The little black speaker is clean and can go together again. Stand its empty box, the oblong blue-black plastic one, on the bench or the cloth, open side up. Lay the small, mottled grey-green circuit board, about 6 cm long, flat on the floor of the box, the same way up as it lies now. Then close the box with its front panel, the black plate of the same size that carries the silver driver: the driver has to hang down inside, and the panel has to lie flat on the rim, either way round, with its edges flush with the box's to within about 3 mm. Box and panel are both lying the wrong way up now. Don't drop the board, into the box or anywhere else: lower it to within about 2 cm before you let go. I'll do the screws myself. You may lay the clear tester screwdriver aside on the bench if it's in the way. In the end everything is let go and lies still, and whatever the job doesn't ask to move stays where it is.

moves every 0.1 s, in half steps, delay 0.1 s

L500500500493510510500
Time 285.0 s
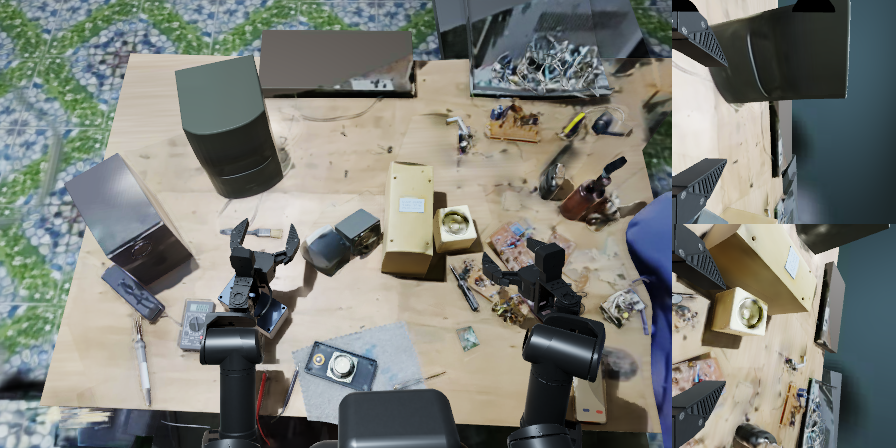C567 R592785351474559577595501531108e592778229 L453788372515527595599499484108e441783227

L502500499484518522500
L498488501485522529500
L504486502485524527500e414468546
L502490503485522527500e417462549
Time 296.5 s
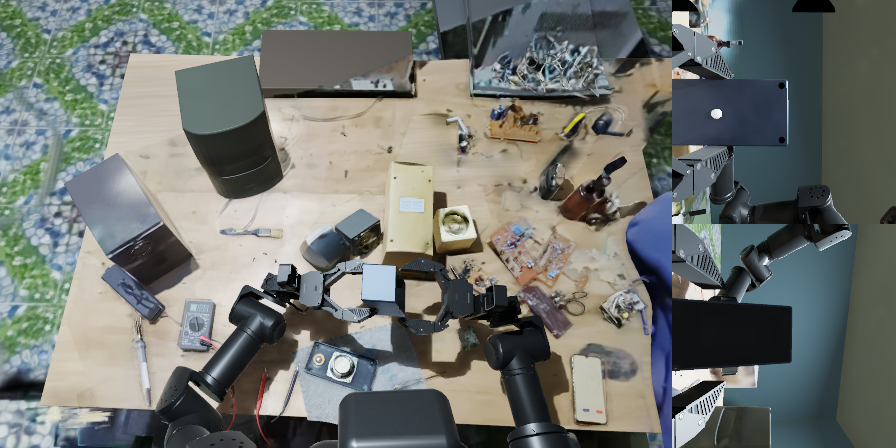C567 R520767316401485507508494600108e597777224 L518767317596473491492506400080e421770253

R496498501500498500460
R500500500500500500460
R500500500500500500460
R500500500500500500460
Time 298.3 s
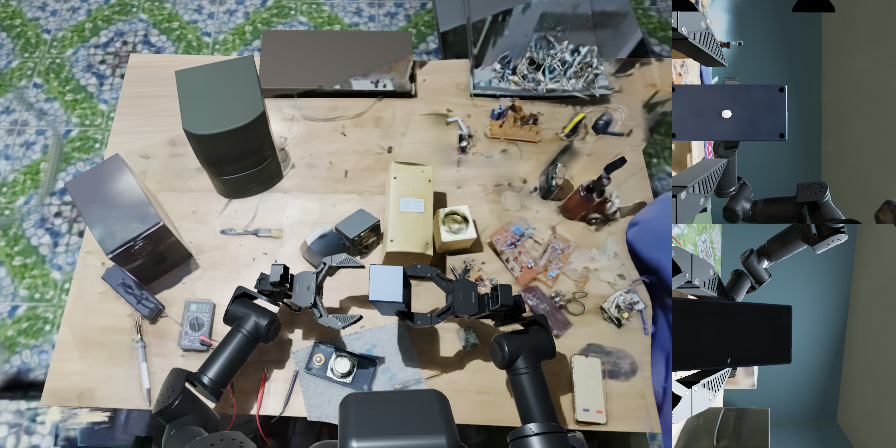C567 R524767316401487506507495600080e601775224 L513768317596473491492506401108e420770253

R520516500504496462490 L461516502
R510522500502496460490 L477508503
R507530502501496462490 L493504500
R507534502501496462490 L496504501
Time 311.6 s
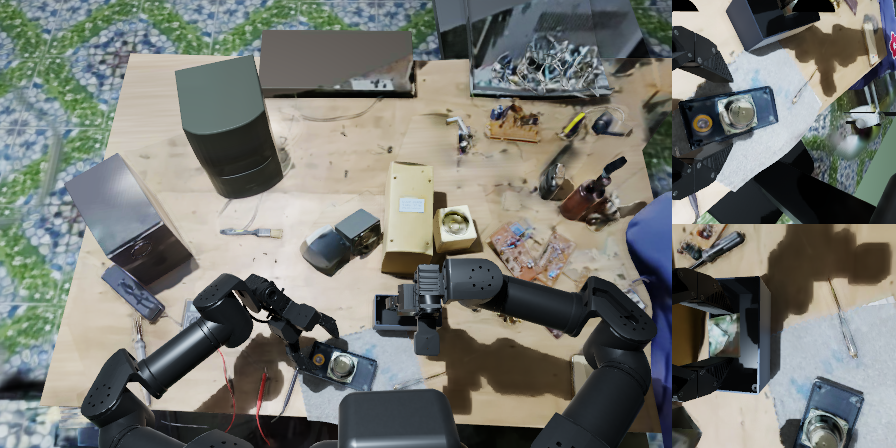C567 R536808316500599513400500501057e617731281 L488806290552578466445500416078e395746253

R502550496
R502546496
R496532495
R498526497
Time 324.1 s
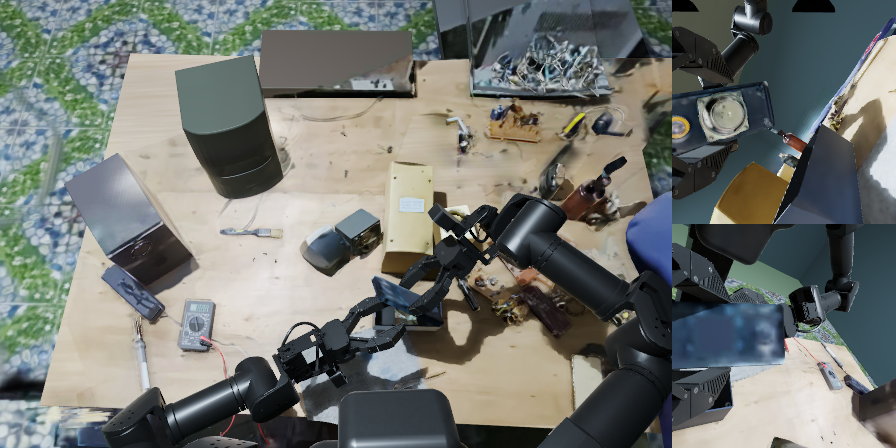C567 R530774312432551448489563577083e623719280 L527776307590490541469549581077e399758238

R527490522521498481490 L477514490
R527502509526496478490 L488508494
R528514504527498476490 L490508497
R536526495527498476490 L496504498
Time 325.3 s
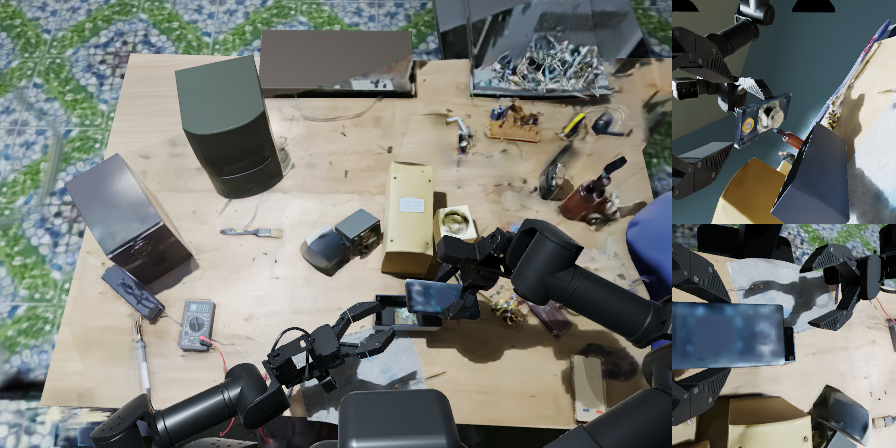C567 R552787316462590480502523597083e634713269 L523778305590490541469550581077e395755235

R530524497514500489490 L498504501
R526520495513500490490 L498504501
R522516496511500491490 L498504501
R515512496508500494490
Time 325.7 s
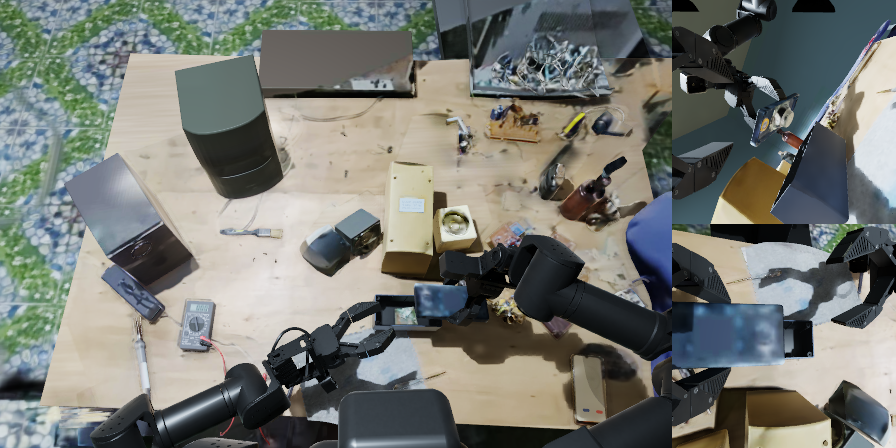C567 R558792315469594489503513599083e636713265 L523778305590490541468550581077e395755235

R516510498508500494490
R516510501511500491490
R514510499513498490490
R513510497513498490490
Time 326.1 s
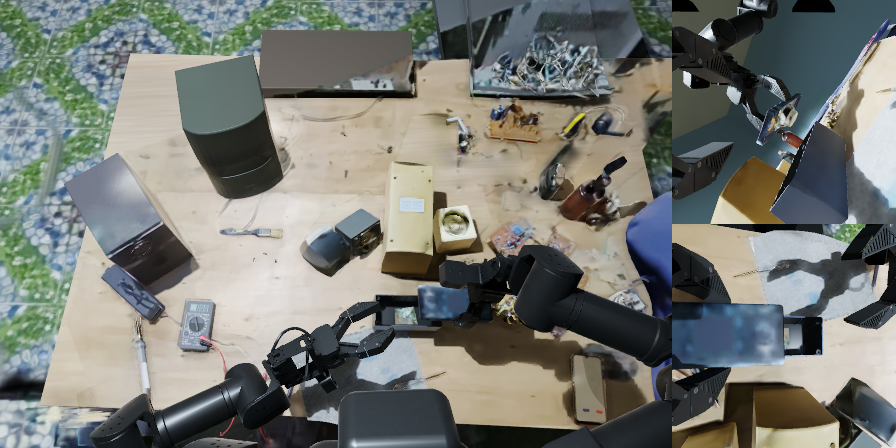C567 R560794315474596495503506600083e637713263 L523778305590490542468550581077e395755235

R513510497508500491490
R508506497504500495490
R504502499
hold
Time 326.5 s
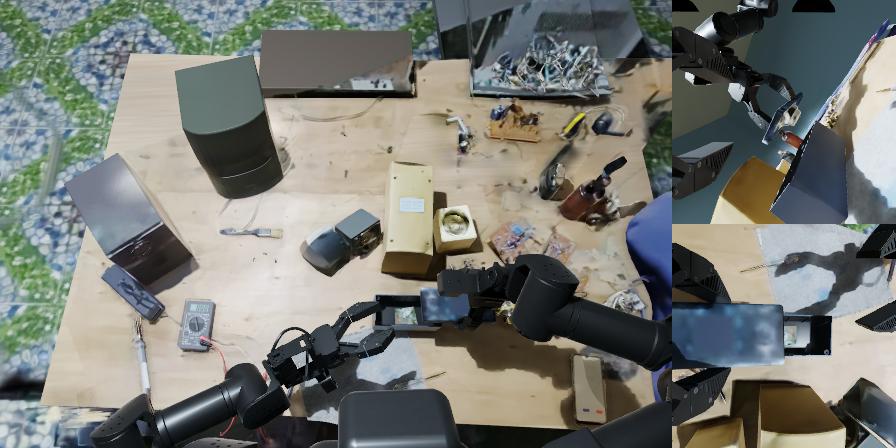C567 R562795315478598500502501600083e637713263 L523778305590490542468550581077e395755235

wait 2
R471502502
R442506504
R436504502
R440506503
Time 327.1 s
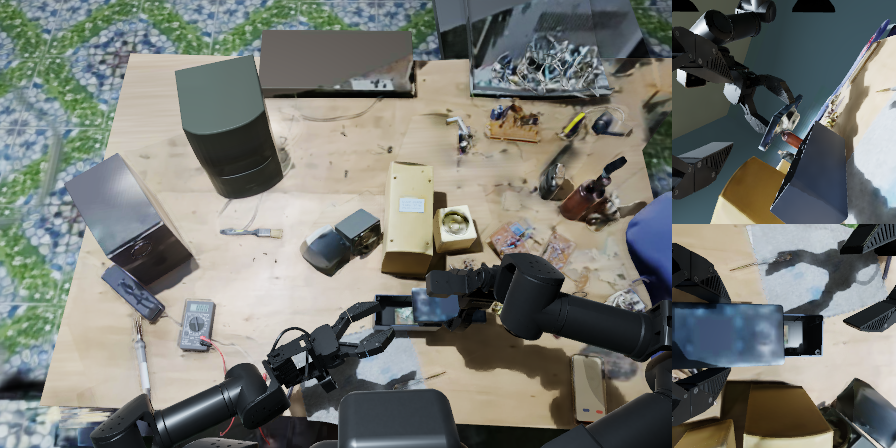C567 R556796315479598500502500600083e633715269 L523778305590490542468550581077e395755235

R441510505
R440510501
R466506501
R486516501
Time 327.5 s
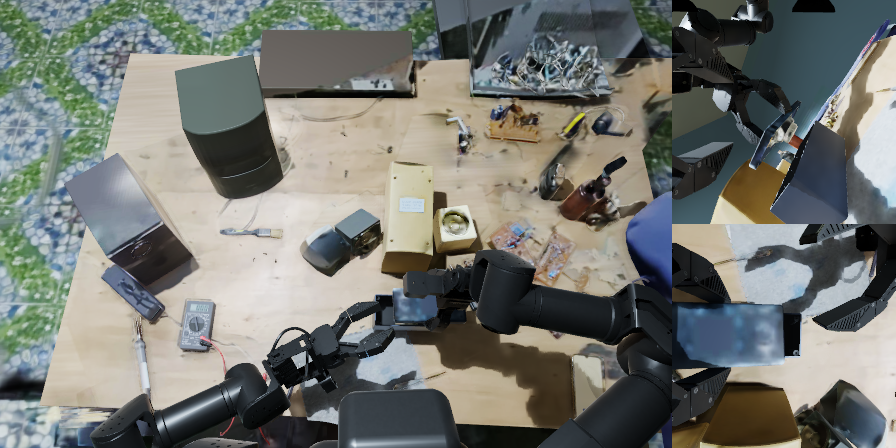C567 R545798315479598500502500600083e627719277 L523778305590490542468550581077e395755235

R497526502
R496530498
R496524498
R497518500
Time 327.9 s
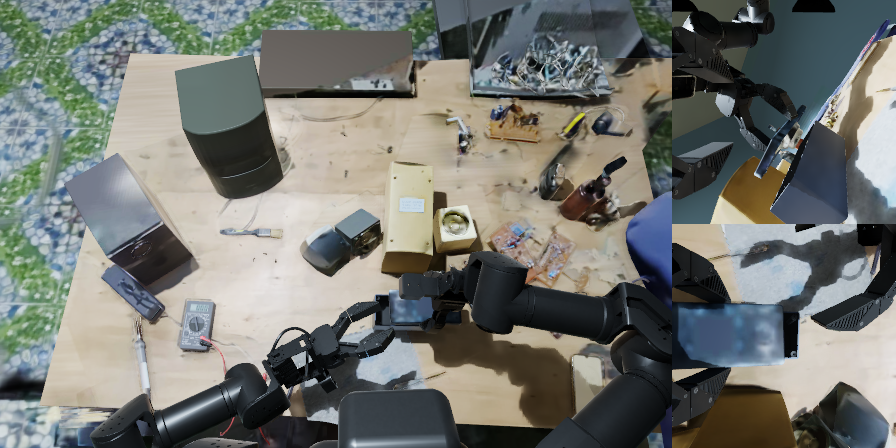C567 R544802316479598500502500600083e625721277 L523778305590490542468550581077e395755235

R498516501
R497516500
R497516500
R497516500
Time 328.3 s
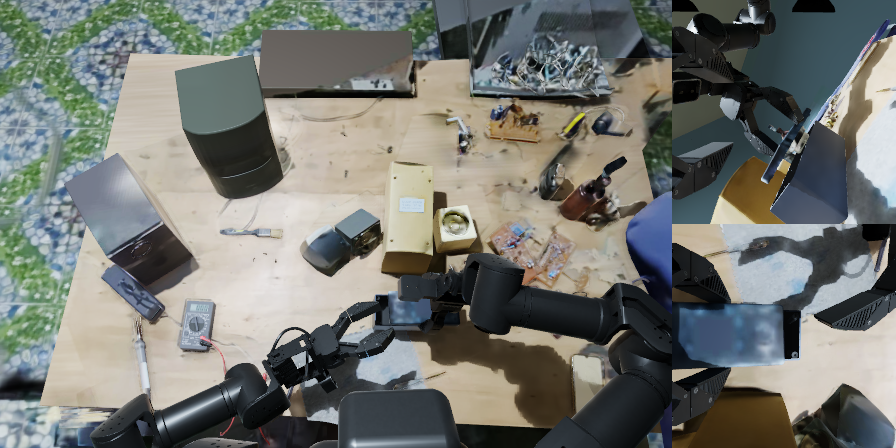C567 R543806316479598500502500600083e625722278 L523778305590490542468550581077e395755235

R498510501e500494503
R498504501e500490503
hold
hold
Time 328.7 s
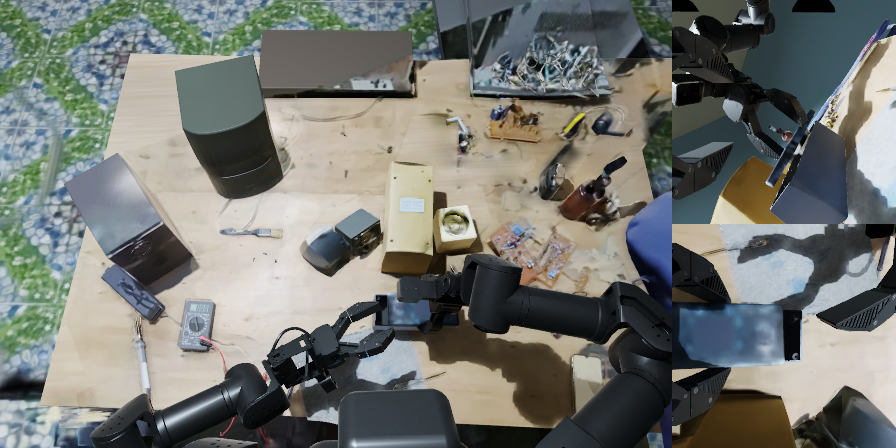C567 R543807316479598500502500600083e625722278 L523778305590490542468550581077e395755235

hold
hold
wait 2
R487500500501502502506
R474500499
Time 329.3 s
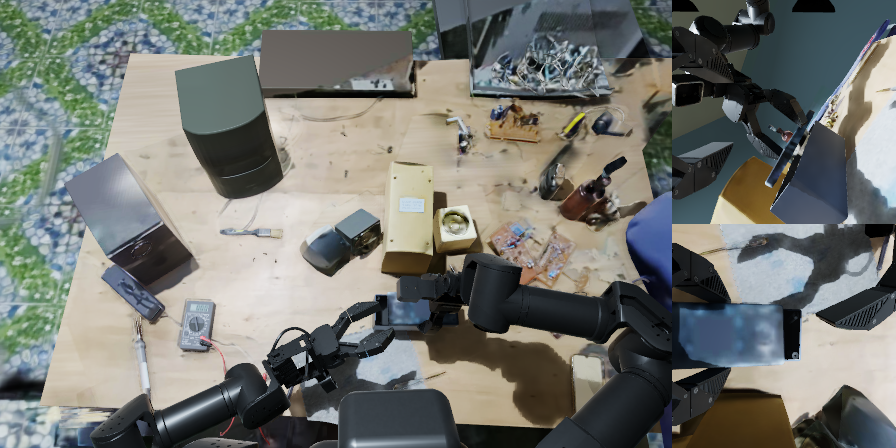C567 R543807316479598501503500600083e624722278 L523778305590490542468550581077e395755235

R469502499
R473502501
R478502501
R488500501
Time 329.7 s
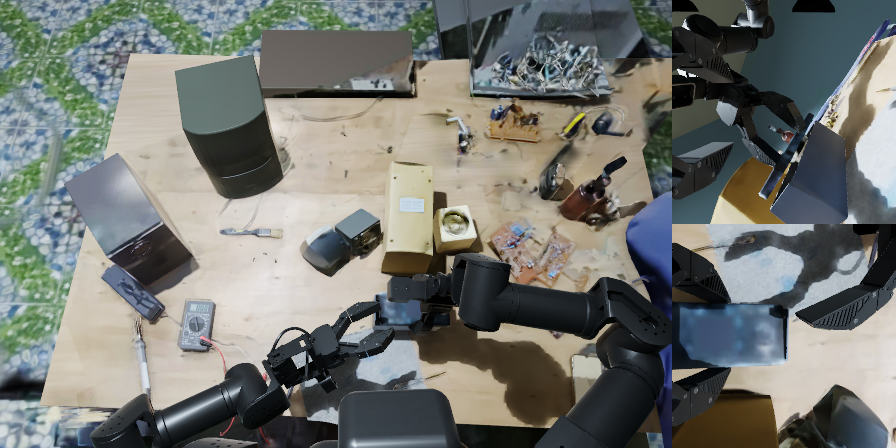C567 R538807316478598501503500600083e621725281 L523778305590490542468550581077e395755235

R490502500
R490504500
R489504499e491490512
R494504499e496486508
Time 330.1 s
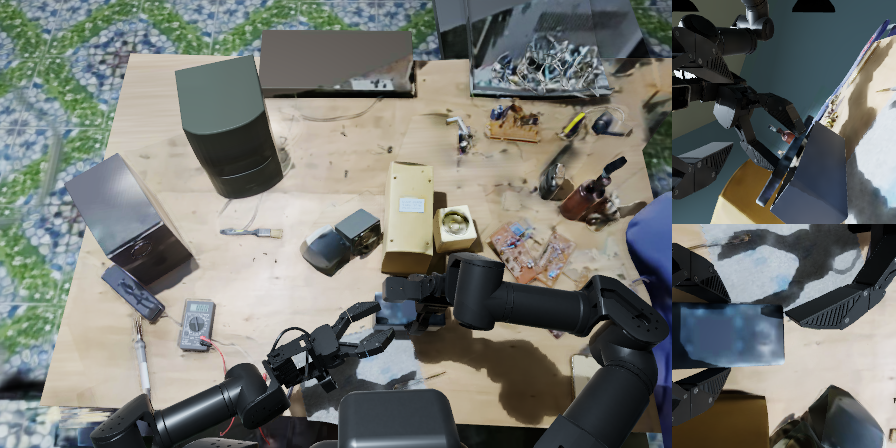C567 R535808316478598501503500600083e619725282 L523778305590490542468550581077e395755235

R501502504
R501504502
R500504500
R500504500
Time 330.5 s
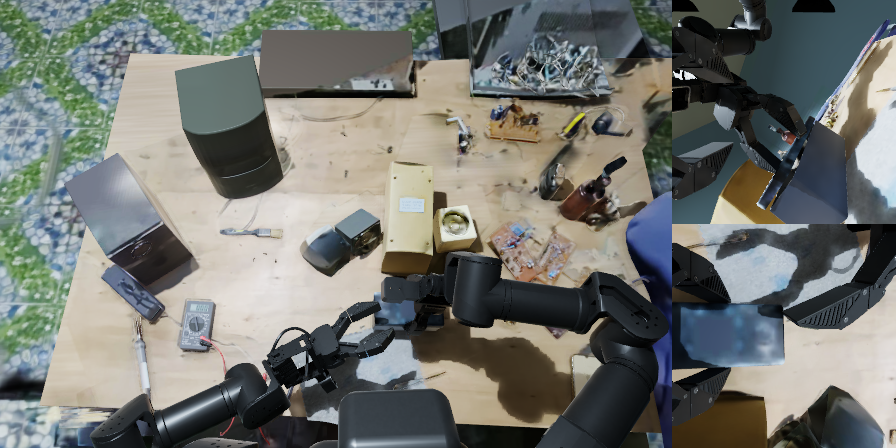C567 R535809316478598501503500600083e618724283 L523778305590490542468550581077e395755235

R500506500
R500506500e498488504
R500506500e499486506
hold
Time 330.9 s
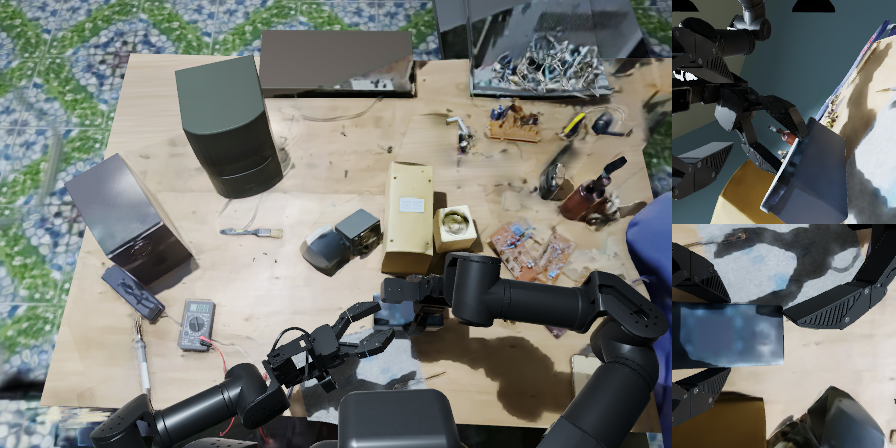C567 R534809316478597501503500600083e618723284 L523778305590490542468550581077e395755235

hold
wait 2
R503498500
R503496500
R504496499
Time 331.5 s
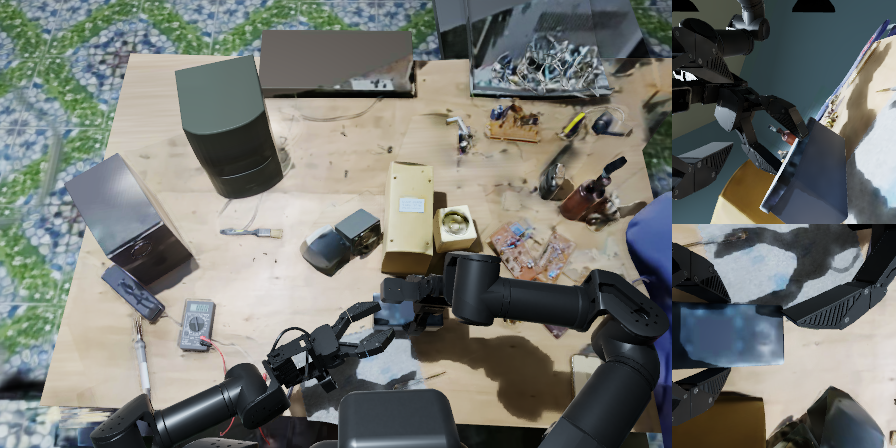C567 R535809316478598501503500600083e618722284 L523778305590490542468550581077e395755235

R504496499
R504498499
R502500499
R500502500
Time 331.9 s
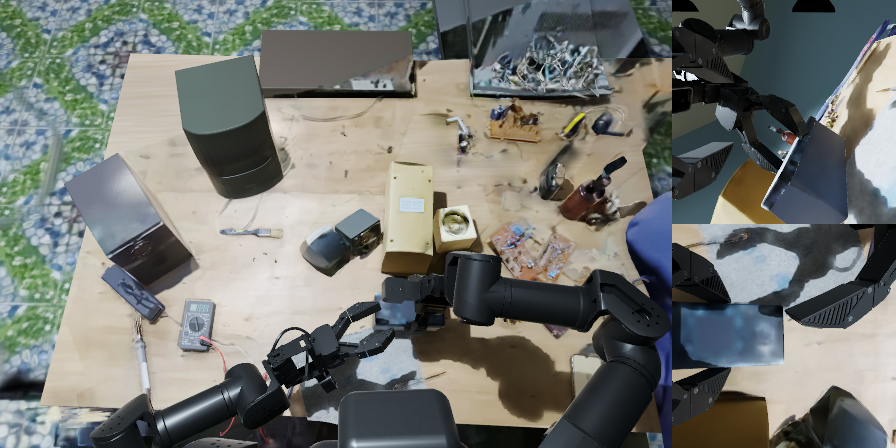C567 R535809316478598501503500600083e618722284 L523778305590490542468550581077e395755235

R500502500e500488503
Re500488503
hold
hold
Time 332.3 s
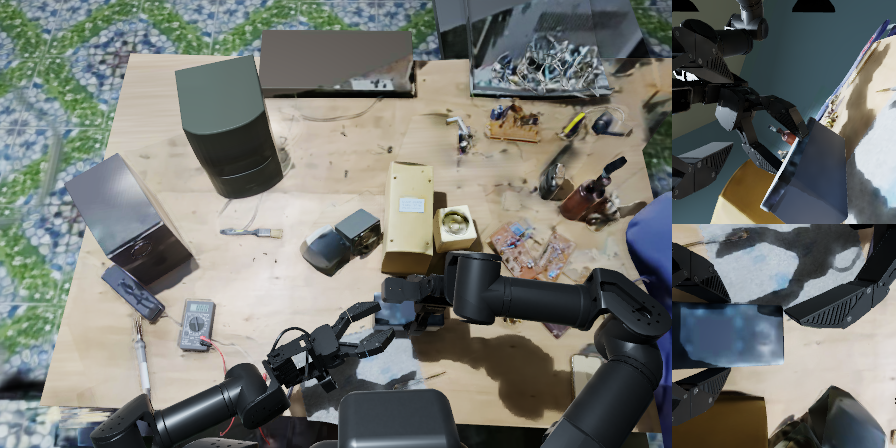C567 R535809316478598501503500600083e618721284 L523778305590490542468550581077e395755235

hold
R502502499500500500521
R502502499500500500521
R500500500500500500517
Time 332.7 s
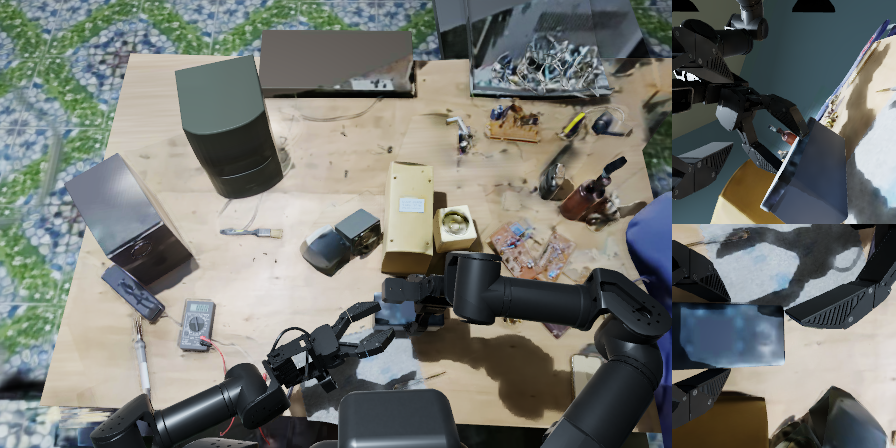C567 R535810316478598501503500600090e619721284 L523778305590490542468550581077e395755235

R498498501500500500508
hold
hold
hold
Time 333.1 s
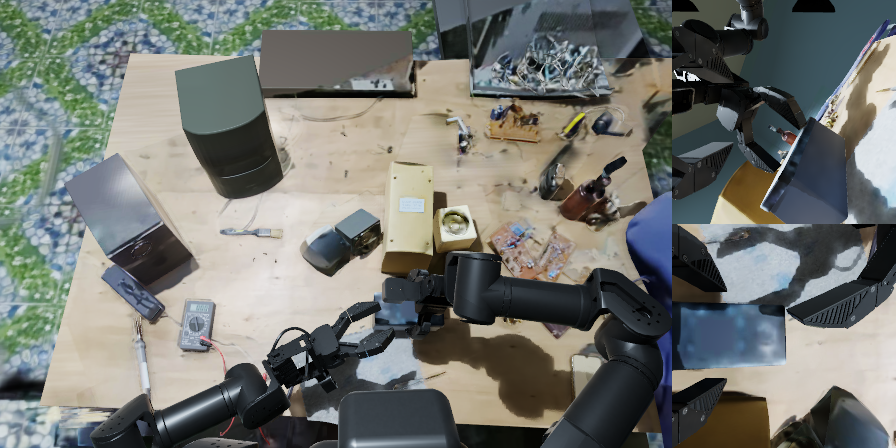C567 R536810316478598501503500600104e619720284 L523778305590490542468550581077e395755235

hold
R502480499
R506462498
R512436503
R518424504
R518412507
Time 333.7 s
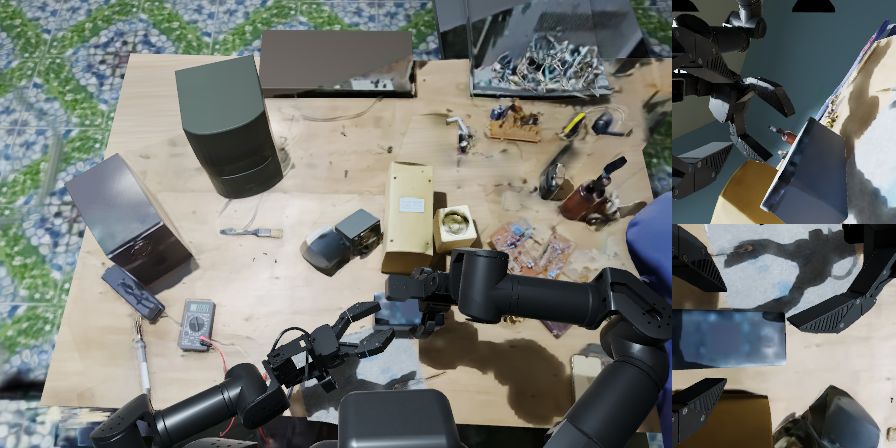C567 R537802315478598500503501600104e620717284 L523778305590490542468550581077e395755235

R518408504
R510442507
R503478508
hold
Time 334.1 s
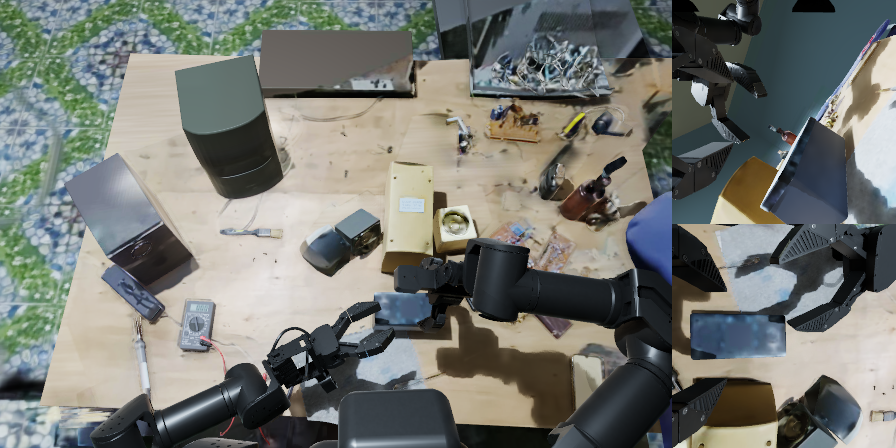C567 R540788316478598501503500600104e623710282 L523778305590490542468550581077e395755235

hold
hold
hold
hold
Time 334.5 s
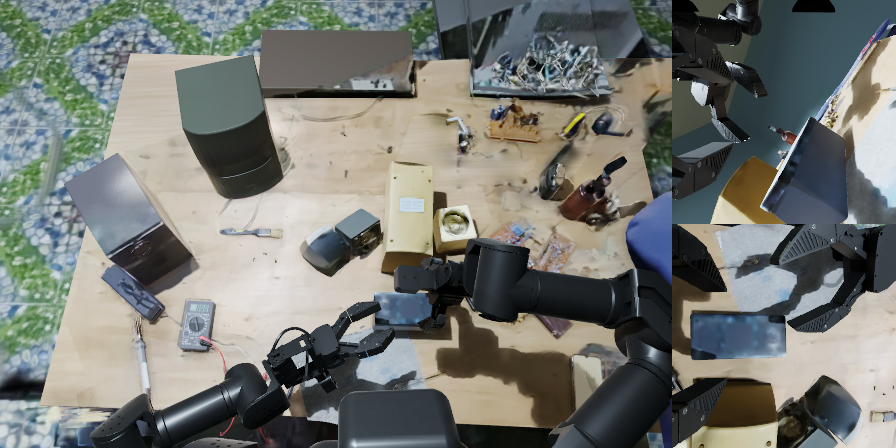C567 R540788316478598501503500600104e623710282 L523778305590490542468550581077e395755235

hold
hold
hold
hold
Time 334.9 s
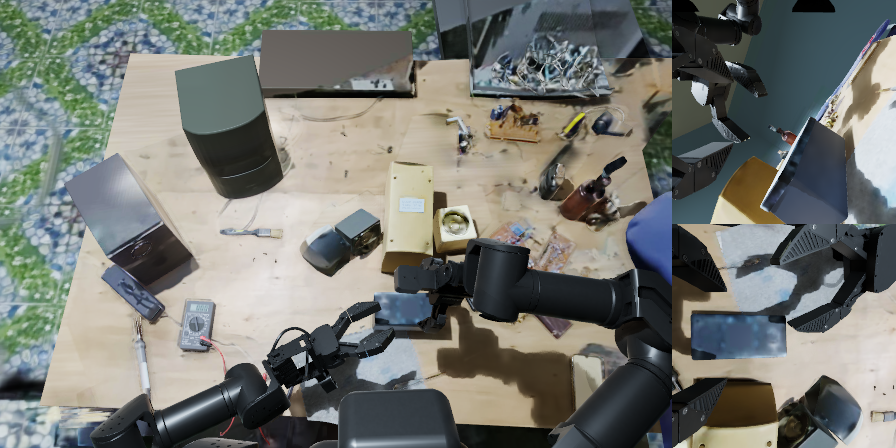C567 R540788315478598501503500600104e623710282 L523778305590490542468550581077e395755235

hold
hold
hold
hold
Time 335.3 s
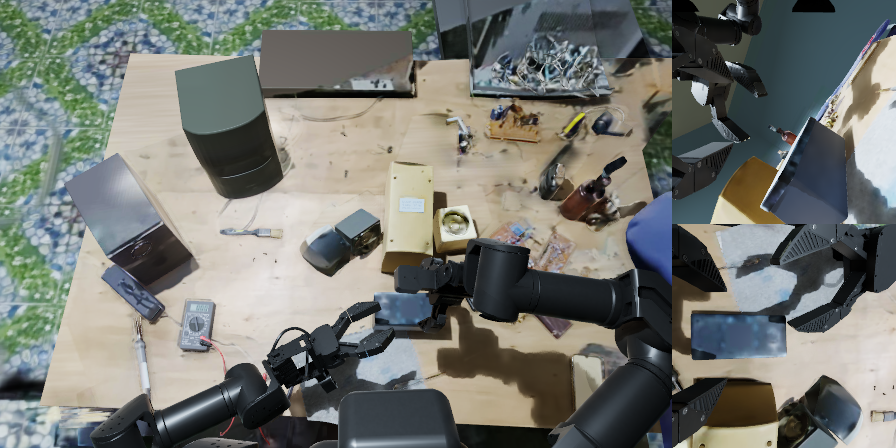C567 R540788316478598501503500600104e623710282 L523778305590490542468550581077e395755235

done
